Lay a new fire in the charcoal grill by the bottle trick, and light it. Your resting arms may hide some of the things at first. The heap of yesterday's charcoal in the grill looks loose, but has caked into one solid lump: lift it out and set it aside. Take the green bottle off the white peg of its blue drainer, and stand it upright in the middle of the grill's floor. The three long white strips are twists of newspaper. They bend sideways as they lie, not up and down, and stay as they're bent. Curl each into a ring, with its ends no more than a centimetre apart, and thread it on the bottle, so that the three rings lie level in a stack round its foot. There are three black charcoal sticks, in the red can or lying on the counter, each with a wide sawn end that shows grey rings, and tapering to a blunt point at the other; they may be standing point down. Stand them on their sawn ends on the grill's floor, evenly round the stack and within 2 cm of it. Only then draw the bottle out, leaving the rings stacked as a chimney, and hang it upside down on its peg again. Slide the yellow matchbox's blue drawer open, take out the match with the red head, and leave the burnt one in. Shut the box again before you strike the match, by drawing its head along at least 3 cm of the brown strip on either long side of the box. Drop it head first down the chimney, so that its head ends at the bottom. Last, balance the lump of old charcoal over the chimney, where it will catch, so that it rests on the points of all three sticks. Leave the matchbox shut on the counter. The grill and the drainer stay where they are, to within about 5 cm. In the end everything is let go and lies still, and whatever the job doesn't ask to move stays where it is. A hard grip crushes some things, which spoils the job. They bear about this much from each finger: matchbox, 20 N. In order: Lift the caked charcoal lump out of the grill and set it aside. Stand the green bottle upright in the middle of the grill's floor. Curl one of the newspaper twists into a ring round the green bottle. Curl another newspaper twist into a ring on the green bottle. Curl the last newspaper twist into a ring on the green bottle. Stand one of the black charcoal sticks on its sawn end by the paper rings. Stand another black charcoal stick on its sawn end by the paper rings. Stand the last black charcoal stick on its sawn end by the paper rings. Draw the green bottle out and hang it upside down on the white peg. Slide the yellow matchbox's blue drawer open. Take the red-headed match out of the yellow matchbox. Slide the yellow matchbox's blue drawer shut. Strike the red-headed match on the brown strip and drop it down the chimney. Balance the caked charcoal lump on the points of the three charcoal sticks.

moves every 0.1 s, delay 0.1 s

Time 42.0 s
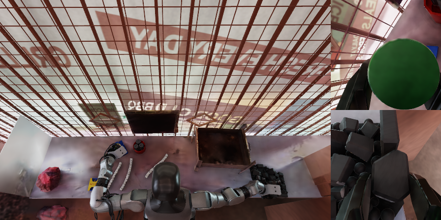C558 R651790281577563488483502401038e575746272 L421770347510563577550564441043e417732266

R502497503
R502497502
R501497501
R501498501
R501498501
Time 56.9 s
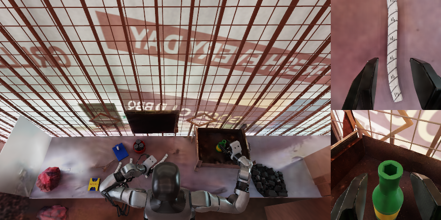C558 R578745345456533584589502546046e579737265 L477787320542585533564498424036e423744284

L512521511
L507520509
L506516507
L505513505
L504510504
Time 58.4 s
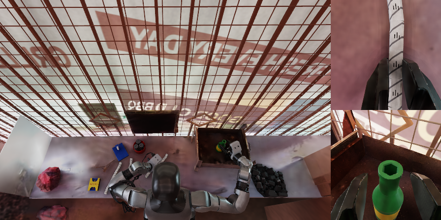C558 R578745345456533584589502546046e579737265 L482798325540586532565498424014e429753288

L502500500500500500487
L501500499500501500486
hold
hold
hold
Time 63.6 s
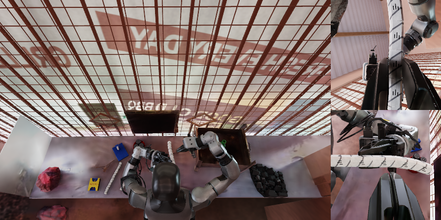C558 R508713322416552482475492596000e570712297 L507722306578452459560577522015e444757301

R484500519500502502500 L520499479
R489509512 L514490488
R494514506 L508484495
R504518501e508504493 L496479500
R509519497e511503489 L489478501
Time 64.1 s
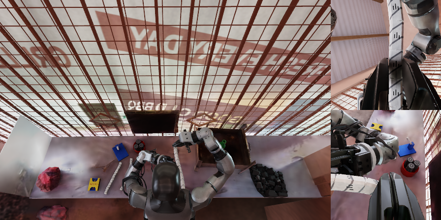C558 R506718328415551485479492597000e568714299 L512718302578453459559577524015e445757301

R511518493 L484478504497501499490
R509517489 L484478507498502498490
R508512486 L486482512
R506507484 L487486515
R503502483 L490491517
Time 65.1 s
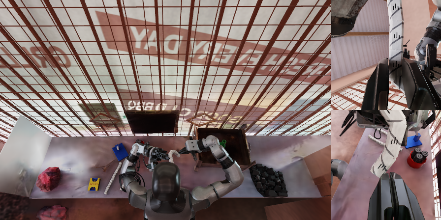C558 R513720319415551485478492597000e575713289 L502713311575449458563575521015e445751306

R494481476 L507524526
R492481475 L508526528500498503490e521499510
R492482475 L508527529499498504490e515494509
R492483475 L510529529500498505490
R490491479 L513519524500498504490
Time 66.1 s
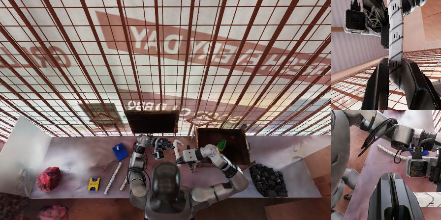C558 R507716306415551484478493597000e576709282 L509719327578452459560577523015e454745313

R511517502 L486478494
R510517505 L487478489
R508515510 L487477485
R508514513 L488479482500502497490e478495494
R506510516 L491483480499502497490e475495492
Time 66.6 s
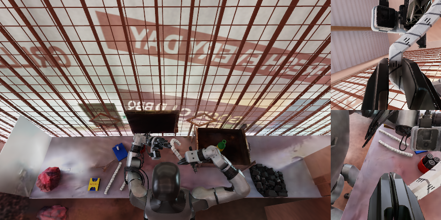C558 R511722308415550483476492597000e577710279 L504712324578452460559577523015e449742312

R505510517 L496489480
R502507516 L501493480498503498490
R501504514 L501495483
R506499510499501501500 L495500488499501497490
R510496509499502504500 L489503490500503496490
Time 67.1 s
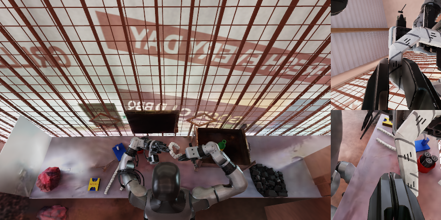C558 R513724313414549482476493597000e577713283 L502710317577450460561576522014e441743309

R512493507500501506500 L486506492501503496490
R508494502500499504500 L492505498
R503493502499498510540 L496505497502500495490e497504496
R501492503497498517540 L499504494502501491490e501508497
R500493502498498514540 L501506496502500494490
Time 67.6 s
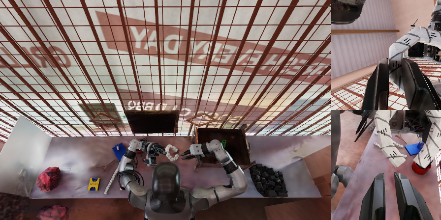C558 R515723316409538481477493597029e577715283 L499710315571444457568570521015e441746307

R499490502498498516540 L501505496502500493490
R498490502498497518539 L500504495503500491490
R499490504496497523524 L500505494503500489490
R499488504497497524509 L500506494504500489490
R500490502498498516500 L500504496503499493490
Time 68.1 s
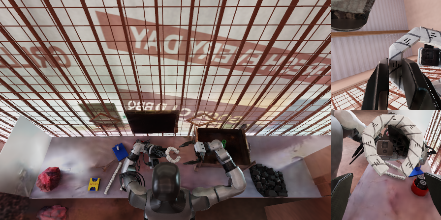C558 R515720318403507477476493597081e578721284 L499712312561435454578558522015e444751306

R500493500500499507500 L501503499502499498490
R500496498
R499498498 L501502500
R499498498 L501502500
R499498498 L501502500
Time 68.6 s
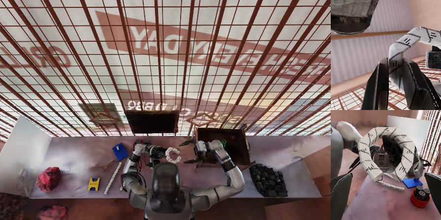C558 R515719318403504477477492597081e578723285 L499713312560435454579557523015e445752305

R500498498
hold
hold
hold
hold
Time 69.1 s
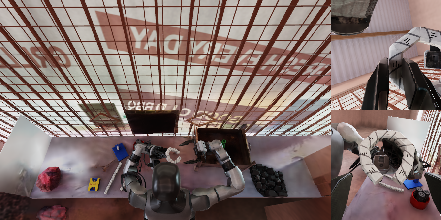C558 R515718318403504477476492597081e577723285 L499713312561435454579557523015e445752305

hold
R496504499499500499500
R493508499499500498500
R490511498498500497500
R489514499498499496500
R492510499498499497460
R496507500499500498460
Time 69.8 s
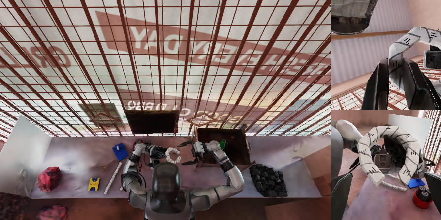C558 R512721317403505476475494597068e577724285 L499713312561435454579557523015e445752305

R499504500500500498460
R499503500500500498475
R499503500500500499488
hold
hold
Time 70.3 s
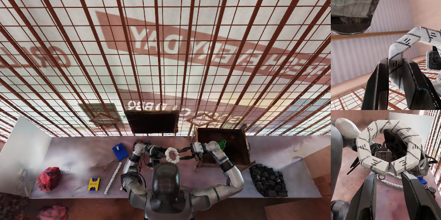C558 R512722317403506476476495597026e577724286 L499713312560435454579557523015e445752305

hold
hold
R502502501
R505503501
R505503501500500500540
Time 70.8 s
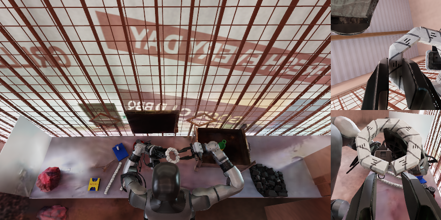C558 R512723317403506476475494597032e577724286 L499713312561436454578558523015e445752305

R504502501500500500540
R502501501500500500540
R502501501500500500524
R502501501499500500511
R502501502
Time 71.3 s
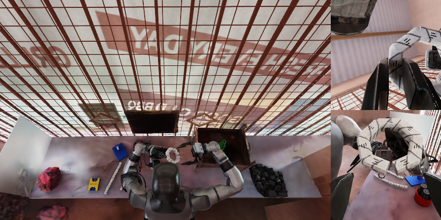C558 R513723317403506475475494597080e577725285 L499713312561435454579557523015e445752305

R501501501
hold
hold
R495497498
R490494497
R488492496
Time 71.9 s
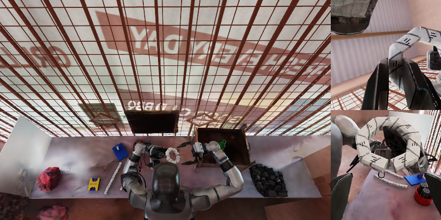C558 R512723317403507476476495597081e577724286 L499713312561435454579557523015e445752305

R491493497
R493494498
R493494498
R492494497
R491494496
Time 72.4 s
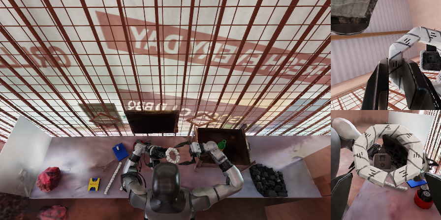C558 R508721316403507476476495597081e577724287 L499713312561435454579557523015e445752305

R491494496
R493494497
R496495498500500501460
R498497499500500501460
R498497499500500501460
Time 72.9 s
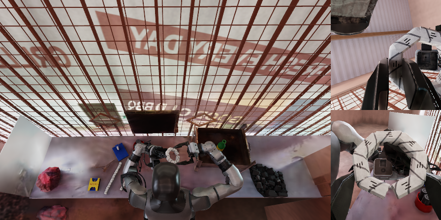C558 R506720316403507476476495597074e576723287 L499713312561435454579557523015e445752305

R499498499500500501460
R499498499500500501460
R499498499
R499498500
hold
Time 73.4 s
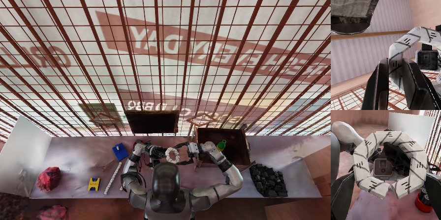C558 R506719315403507476476495597074e576723287 L499713312560435454579557523015e445752305

hold
hold
L501500500500500500514
L501500500500500500512
L500500500500500500509
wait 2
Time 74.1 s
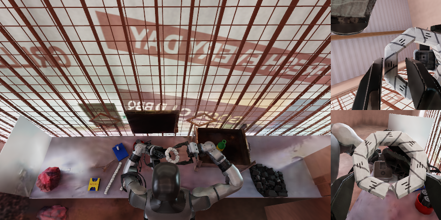C558 R506719315403506476476495597074e576724288 L500713312561435454579557523026e444753304

hold
L488516497501500500500
L478532495501499501500
R495486502501501507490 L480533491505495509500
R489472504503502515490 L486524487509493515500
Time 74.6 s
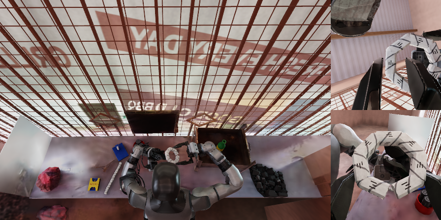C558 R506718316403505476476494597074e576724288 L494721311564437456576560525026e440754300

R491452506506506521490 L490516486511491520500
R496442506509510523490 L493516486512490523500
R514448512511519517490 L491521490512487526500
R528459517512527510490 L489523492511486525500e468473475
R536477521510530502490 L486530498511484526510e471472472
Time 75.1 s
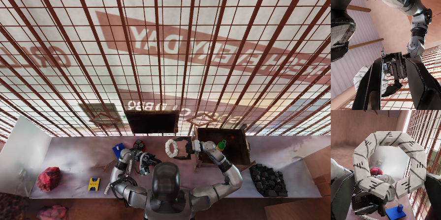C558 R509699322402482502506477597074e577722284 L489734306591480464537579549028e427747290

R534486519507526500490e507486467 L485534502511484526510
R530494517504521499490e504492475 L483542509511483527506
R527495515504518498490 L480549515512481530500
R527499515502518496490 L476554520510481530500
R528501516501518496490 L472556523509480530500
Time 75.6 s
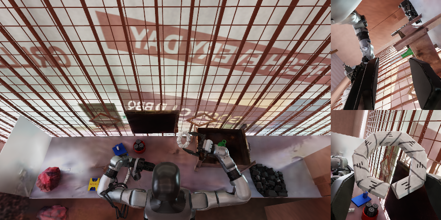C558 R522700330407485533535477591074e580719271 L480754310596524488488579560035e420739278

R539507519498523494490 L468557526507480531500
R550515524495528493490 L464557526506480532500
R563527526490532492490 L460554524503480532500
R568532524487532491490 L457552521501479532500e497488493
R570539519484531492490 L454544515499481533500e497484495
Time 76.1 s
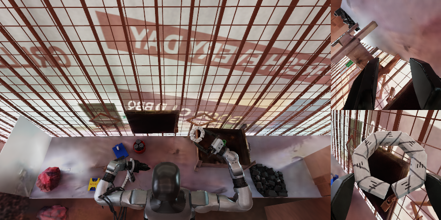C558 R545710339427500569568484572074e581723264 L463779318573567514437557552035e418736273

R568542513483529493490 L454537509497482532500
R562543506483526494490 L460524501495484527500
R557542502483523495490 L462517495494486525500
R548538497485519497490 L467508492495489522500
R542535494487516498490 L472502491495491519500
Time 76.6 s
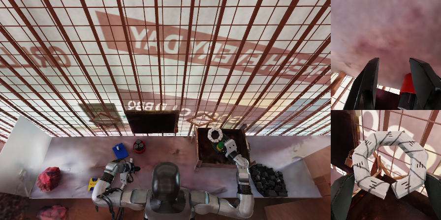C558 R568727342454522586588494548074e581725258 L445788317535591520410528533035e417731272

R538534492487514498490 L475498490496492516500
R537534492487513497490 L477495489496493515500
R525523495491509498490 L480493489497494514500
R514514497495505498490 L482491490497496513500
R506507498497502499490 L483491489497496512500
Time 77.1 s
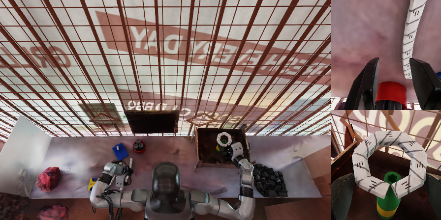C558 R578736340466533588593497537074e580725256 L436786311512598516403508524035e417728270

R504505498498502499490 L483491488497496512500
R503505498 L490493493498497507500
R503504498 L497495497
R502502499 L499498499
hold
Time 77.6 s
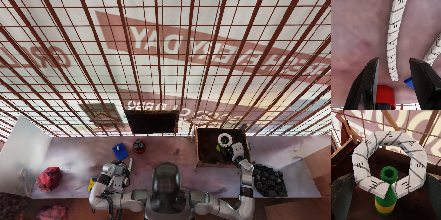C558 R579737340468534588594498535074e580725256 L432784309503599515402500522035e417726269

hold
hold
hold
hold
hold
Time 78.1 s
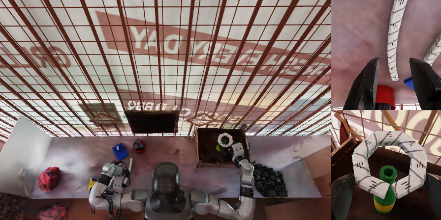C558 R579737340468534588594497535074e580725256 L432784309503599514402500521035e417726269

R500511500495500499490
R500522499490500499490
R501531499485501499490
R502533498484502499490
R502529498484502498490
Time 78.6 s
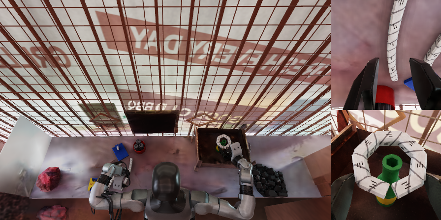C558 R579745340469548582593499536074e580723258 L432784309503599514402500521035e417726269

R501525498484501498490
R501522499487501498490
R501521499489501499490
R501519499493501500490
R500516500495501500490
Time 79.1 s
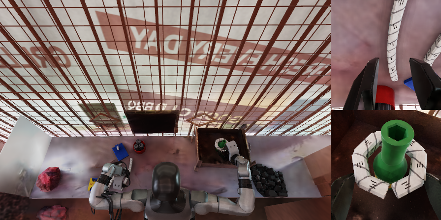C558 R579755339472564571594501535074e581719263 L432784309503599514402500521035e417726269

R500518500497501500490
R500517500497501500490
R500516500
R500510501
R500508501499500500490
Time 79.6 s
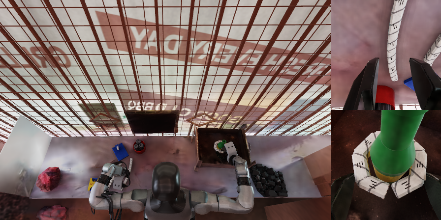C558 R579761339473567569594502535074e581718264 L432784309503599514402500521035e417726269

R500508501
R500508500498501500490
R500508501
R500509500
R500508501499500501490
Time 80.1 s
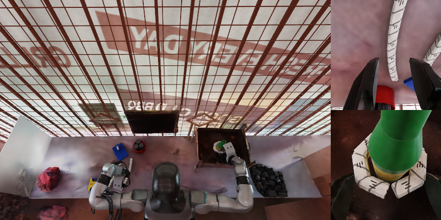C558 R579765339474569568594502535074e581719266 L432784309503599514402500521035e417726269

R501505500499500501514
R501503500499501500509
R501501500500501500507
hold
hold
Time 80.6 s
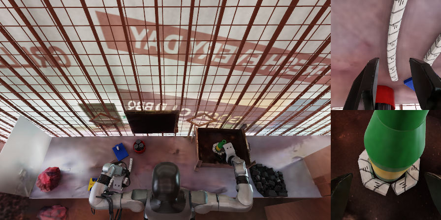C558 R580766339474570567594502534081e581719266 L432784309503599514402500521035e417726269

hold
hold
hold
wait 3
L501511502
L501520504500501500500
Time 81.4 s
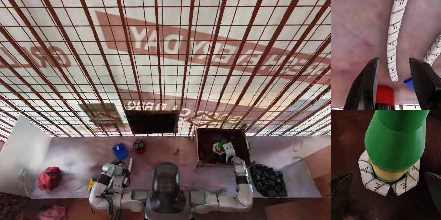C558 R580766339474569567594502534081e581719266 L433785309504599513402501521035e417726269

L499524505
L497518502500502502500
L497516500
L497514501
L497514502
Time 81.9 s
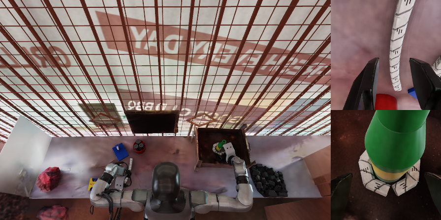C558 R580766339474569567594502534081e581719266 L434793311505599514403502523035e417726272

L497513501
L497512500
L497509498
L496509498
L496509500
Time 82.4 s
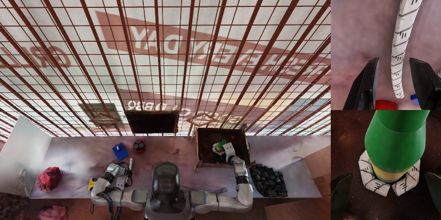C558 R580766339474569567594502534081e581719266 L434796311505599513403502522035e417728273

L497509501
L497507500500502502465
L497504500500502502465
L497502500500501502479
L497502500500501501487
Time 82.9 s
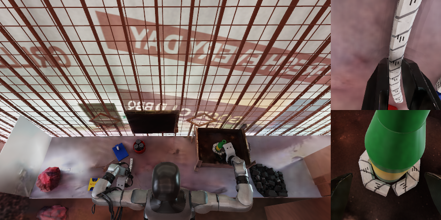C558 R580766339474569567594502534081e581719266 L434798311505599514403501523014e417730273

L498502500500501501487
L497502500500501501487
L498502499
L498502499
L498501499
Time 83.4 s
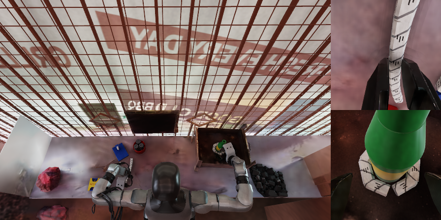C558 R580766339474569567594502534081e581719266 L434798311505599513403501524014e417730273

L499501498
L499501498
hold
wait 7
R501489499 L499481499
R501478498 L499461499
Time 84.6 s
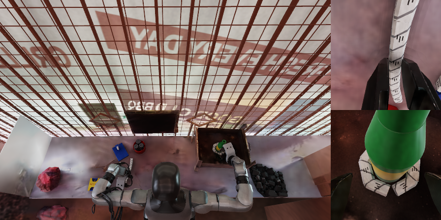C558 R580765339475569567594502534081e581719265 L431797310502599513403499523014e417730272

R501467494 L516464500502500490490
R501462491 L531476507507499480490
R505461485 L537485505507499474490
R509461480 L536489498503499472490
R508463489508499502500 L539487500501499470490
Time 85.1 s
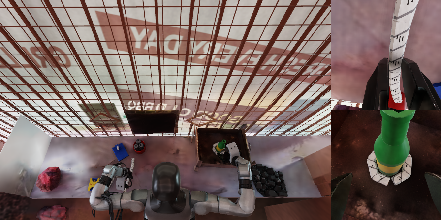C558 R581752333473569567594504534081e580718261 L442788309528595516405524520014e417730268

R507465500515498506500 L541485501500498468490
R505469506519497511500 L546481505498497466490
R505470506521497513500 L550477506496497464490e500502508
R499473506522495517500 L554469510494497462490e500499516
R494475506523492520500 L554466512493496461490
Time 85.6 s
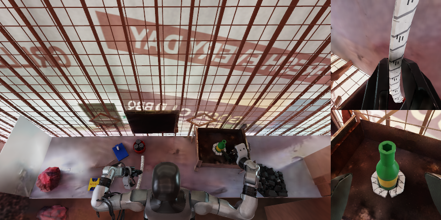C558 R582737334460543581591509540081e580723258 L461781312568572516426566517014e418735269

R483477510522488521460 L555460516491496460490
R475481512520485522460 L554457516489496461490
R461485515514480521460 L554451517487497461490
R452486517510477519460 L553447519486498462490
R442486515504474513463 L552440521486499463490
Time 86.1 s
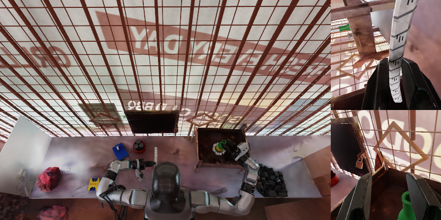C558 R570726341433501574573520566021e580730265 L485763321595526515472596507014e421742280

R438486512500473509479 L550437522485500464490
R436488504495472501500 L545434520485501467490
R434487498494472496500 L542432519486503469490
R441493489492474489500e495485527 L534436515487504474490
R447495484491476486500 L530439511488506476490
